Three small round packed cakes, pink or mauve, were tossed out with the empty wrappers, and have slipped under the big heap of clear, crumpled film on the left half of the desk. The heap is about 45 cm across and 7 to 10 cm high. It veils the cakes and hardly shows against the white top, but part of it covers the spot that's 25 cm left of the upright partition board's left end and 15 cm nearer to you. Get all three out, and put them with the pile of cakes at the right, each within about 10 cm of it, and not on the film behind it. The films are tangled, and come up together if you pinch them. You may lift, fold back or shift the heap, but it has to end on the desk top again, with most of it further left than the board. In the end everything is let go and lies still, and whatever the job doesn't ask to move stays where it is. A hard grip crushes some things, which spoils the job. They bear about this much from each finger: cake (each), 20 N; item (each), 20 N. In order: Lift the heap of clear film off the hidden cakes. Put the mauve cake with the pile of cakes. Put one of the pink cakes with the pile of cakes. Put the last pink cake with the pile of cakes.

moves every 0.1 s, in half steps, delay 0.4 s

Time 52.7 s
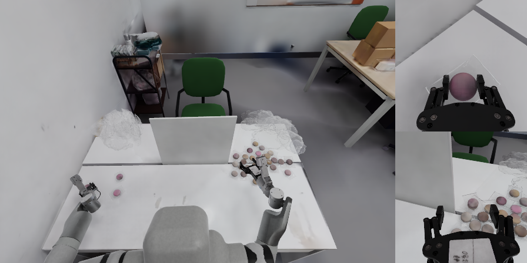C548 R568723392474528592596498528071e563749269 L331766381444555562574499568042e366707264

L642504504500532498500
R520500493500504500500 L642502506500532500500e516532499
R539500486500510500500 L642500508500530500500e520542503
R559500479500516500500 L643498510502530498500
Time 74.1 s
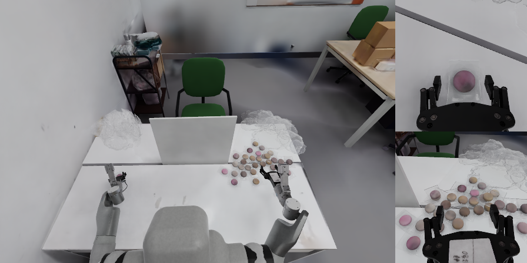C548 R596724383497528596600498504071e563749263 L369768400463556574590501544067e393740272

L498512506
L500512508
L500514506
L500512506498500500500
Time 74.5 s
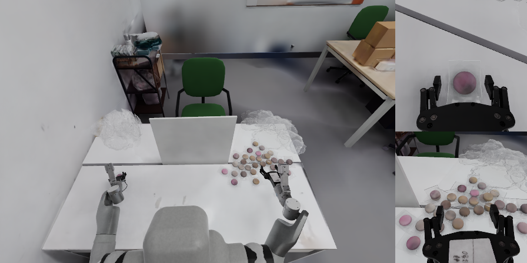C548 R596724383497528596600498504071e563749263 L368770401463557573590500544067e393740273

L500512504
L500512504
L500514502
L502514502500502498495
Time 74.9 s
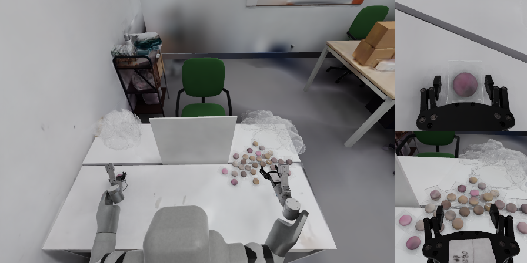C548 R596724383497528596600498504071e563749263 L368773402464558573590500545067e393740275

L502514502500502498495
L498514502498500500494
L498508500498500502493
L500500502500500500493
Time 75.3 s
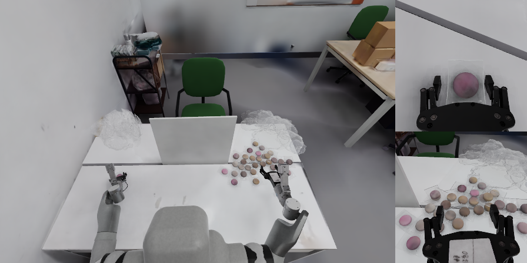C548 R596724383497528596600498504071e563749263 L367775402464558573590500544066e393740275

L500500500500500500493
L500500500500500500493
L500500500500500500493
L500500500500500500493
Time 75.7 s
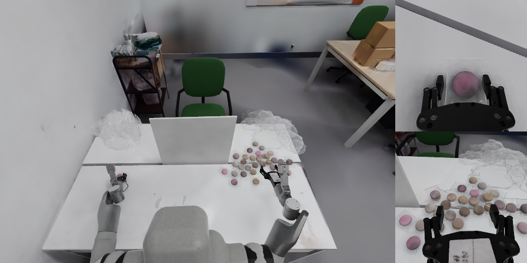C548 R596724383497528596600498504071e563749263 L367777403464559572590500544058e393740276

L500500500500500500493
L500500500500500500493
L500500500500500500493
L500500500500500500494
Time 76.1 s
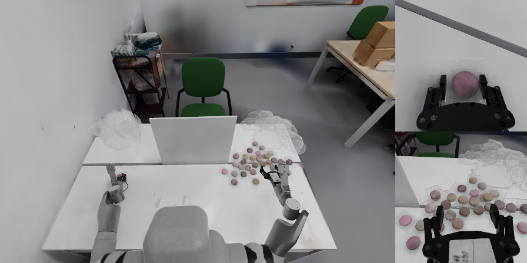C548 R596724383497528596600498504071e563749263 L367777403464559572590500544048e393740276

L500500500500500500495
L500500500500500500495
L500500500500500500506
hold
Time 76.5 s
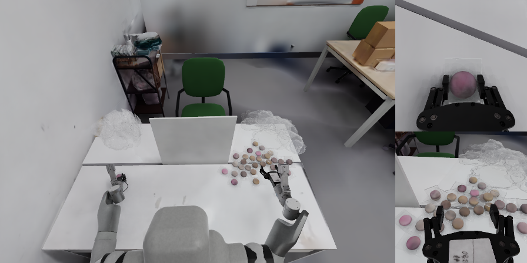C548 R596724383497528596600498504071e563749263 L367777403464559572590500544042e393740276

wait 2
L515480485502500502500
L531460473
L558448461504504500500
L574440459506508502500
L603462469504520500500
L623482483502530500500
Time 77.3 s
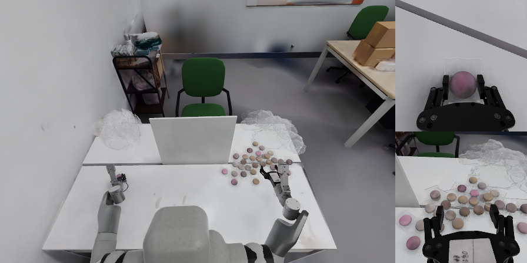C548 R596724383497528596600498504071e563749263 L369774401464558573590501544042e394740274

L636496490500536500500
L636498494500538500500e508504492
L634500496500538500500e510506500
L638500496500536498500
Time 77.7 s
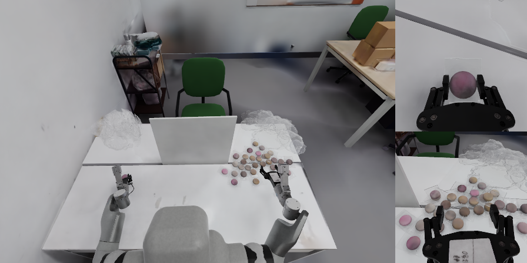C548 R596724383497528596600498504071e563749263 L386764395471555578594500535042e396741266

L638498496500536500500
L638494498500536500500
L636496498500536500500
L636494498502536500500
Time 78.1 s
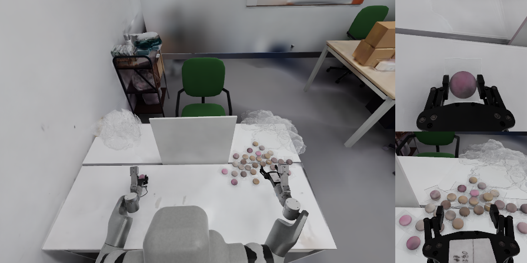C548 R596724383497528596600498504071e563749263 L414764394492555583600500509042e396742265

L636498498500534500500
L636500498500532502500e532514547
L638498498500532500500e540514550
L640498496500532498500
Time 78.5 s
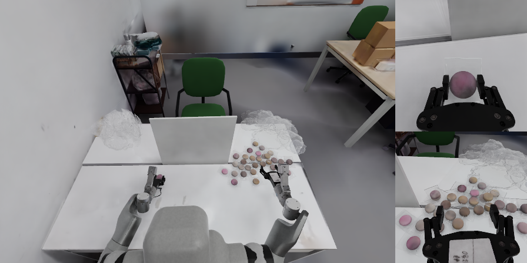C548 R596724383497528596600498504071e563749263 L442763393514555582599500483042e397742271

L636498498500530500500
L638500498500528500500
L638498498500528500500
L638500498500528500500
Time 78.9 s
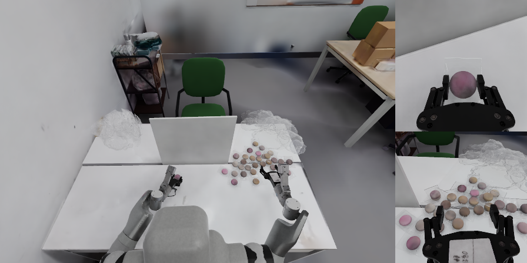C548 R596724383497528596600498504071e563749263 L470764392533555577592500461042e403744280

L636500498500528502500
L636500498500528502500
L636498498500526500500
L634498498500526500500
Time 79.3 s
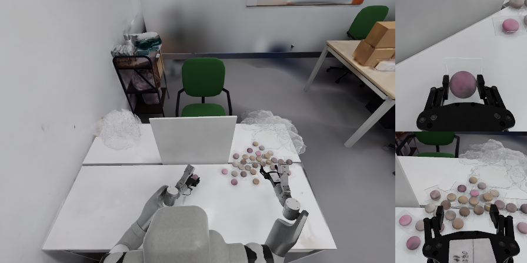C548 R596724383497528596600498504071e563749263 L498764392548556568582500443042e412745293

L616512501500522502500
L596524506500518502500
L560540505498510504500
L530546509
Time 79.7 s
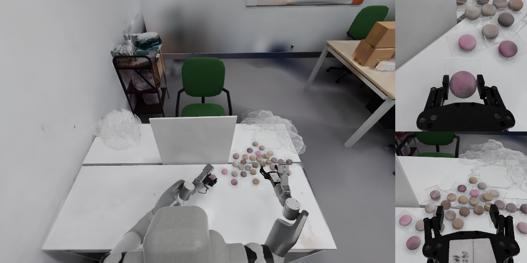C548 R596724383497528596600498504071e563749263 L526765391560556557569499428042e425742305

L514544507498502504500
L510540506
L506520506500500502514
L502508500498500502513e498494508
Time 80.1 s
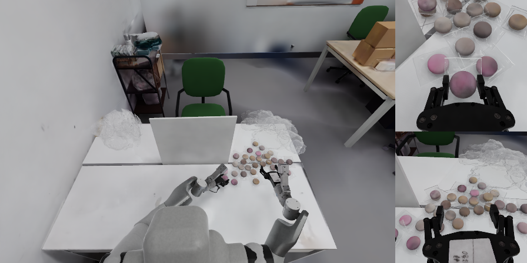C548 R596724383497528596600498504071e563749263 L542770392565557550562500421042e435738313

L502498500500500500508e494494508
hold
hold
hold
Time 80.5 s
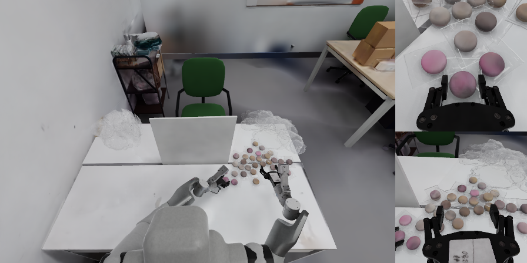C548 R596724383497528596600498504071e563749263 L544777393564559549561499421049e438737314

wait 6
L498478496
L494456494502500498500
L485430489506498494500
L477418481506494492500
L466420461506488490509
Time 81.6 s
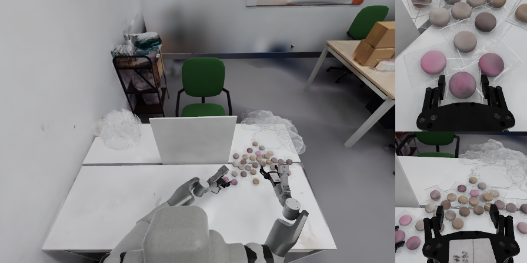C548 R596724383497528596600498504071e563749263 L544776393564559549561500421054e437736314

L454424448508482490509e466534447
L456440446506482490511e472530447
L464448452506486492507
L477468467504490494505
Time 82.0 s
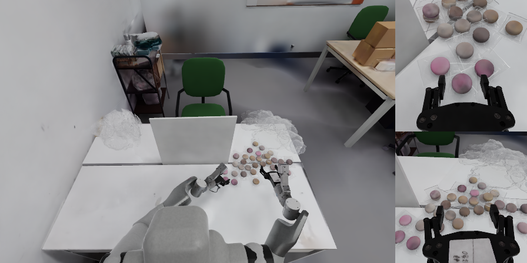C548 R596724383497528596600498504071e563749263 L540762390564555554564501423055e432738312

L485482479502494496500
L490494492
L496500498e494498504
Le494496508
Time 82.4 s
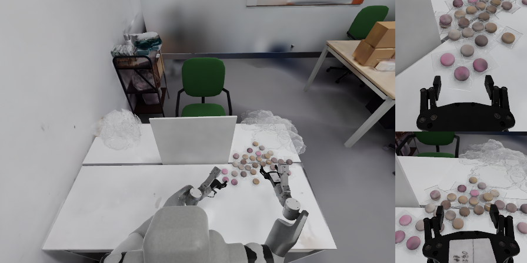C548 R596724383497528596600498504071e563749263 L532749381560548564573501431067e428744302

hold
hold
hold
hold
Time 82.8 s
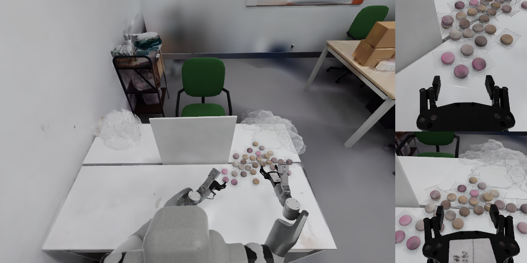C548 R596724383497528596600498504071e563749263 L530748379559547565574500433068e427745300

hold
hold
hold
hold
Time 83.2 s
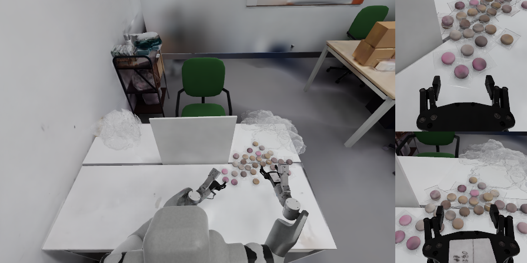C548 R596724383497528596600498504071e563749263 L530748379559547566574500433068e426744301

hold
hold
hold
hold
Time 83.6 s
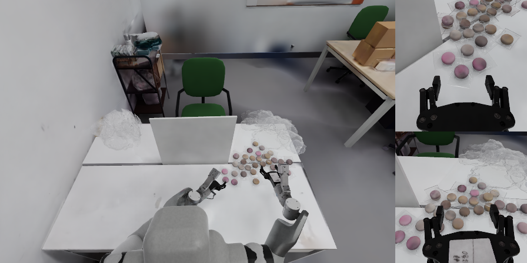C548 R596724383497528596600498504071e563749263 L530748379559547565574500433068e426744301

hold
hold
hold
hold
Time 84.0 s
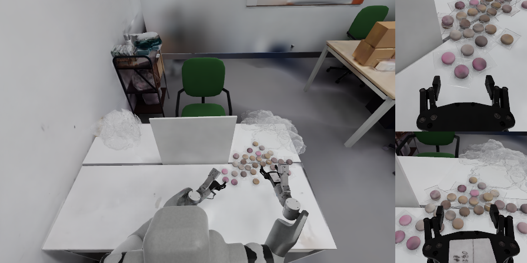C548 R596724383497528596600498504071e563749263 L530748379559547566574500433068e426744301

done
